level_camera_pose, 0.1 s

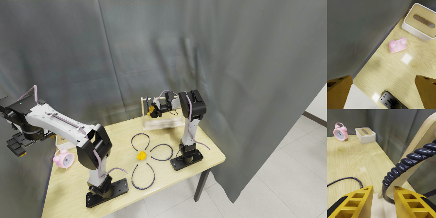R -104 627 766, -95 32 5, 2 -8 100, 28. L -532 478 378, -44 89 14, 47 9 88, 94. Camera 787, 0 62 79, 100 0 0
R474657441405532505502492600028 L367619344456589514547509588094

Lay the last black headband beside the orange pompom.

R474656442405532505502491600028
